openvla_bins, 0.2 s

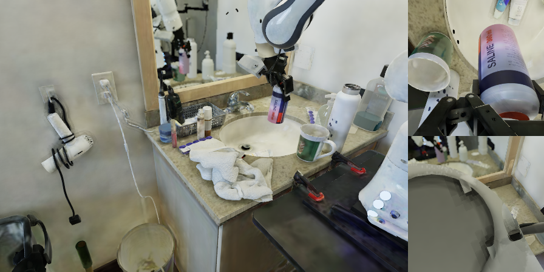R 276 -143 845, 37 73 57, -28 -50 82, 60. Camera 505, 1 -85 -52

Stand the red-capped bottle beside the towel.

120 139 114 128 125 126 60
